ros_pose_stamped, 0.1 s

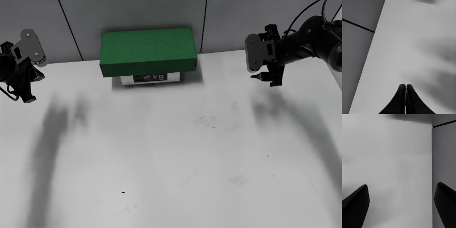R 492 -278 146, 51 26 -82, 85 -1 52, 66. L 501 273 145, 50 -23 -83, -85 -33 -42, 0. Camera 12 -8 677, 54 -6 -84, -10 -99 0
right_pose: {position: {x: 0.4920, y: -0.2780, z: 0.1455}, orientation: {x: 0.651, y: 0.698, z: 0.282, w: 0.100}}
right_gripper: {position: 0.0657}
left_pose: {position: {x: 0.5012, y: 0.2734, z: 0.1447}, orientation: {x: -0.765, y: 0.576, z: -0.283, w: 0.061}}
left_gripper: {position: 0.0000}

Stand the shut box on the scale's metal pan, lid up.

finished: true
